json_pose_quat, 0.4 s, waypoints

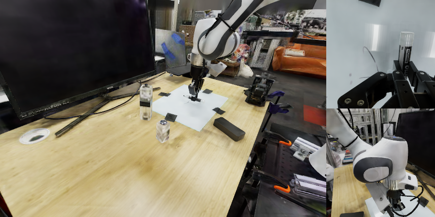R 542 -78 57, -2 1 -100, -1 100 1, 16. Camera 281 606 416, 46 -72 -52, -82 -57 5
{"arm": {"position": [0.542, -0.078, 0.057], "rotation": [0.008, 0.004, -1.000, -0.005], "gripper": 0.016}}

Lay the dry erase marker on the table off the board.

{"arm": {"position": [0.454, 0.058, 0.067], "rotation": [0.001, 0.030, -1.000, 0.001], "gripper": 0.000}}
